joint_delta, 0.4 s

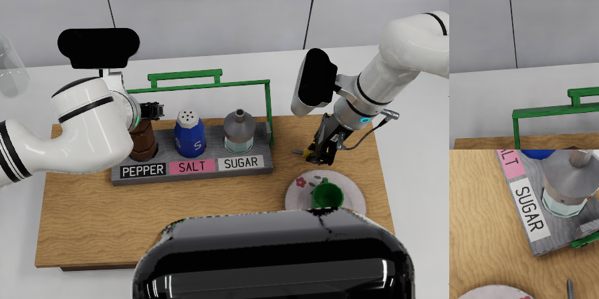R joints 65 84 -153 -46 -71 -56 128, 430 -152 142, 8 25 -97, 96 -29 0, 14. L joints -56 -89 127 96 146 80 113, 471 142 241, 58 -1 -82, -3 -100 0, 24. Camera -26 35 971, 50 -4 -87, -7 -100 0

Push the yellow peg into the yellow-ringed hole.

R500500500500500500500486 L517482519478526470500476
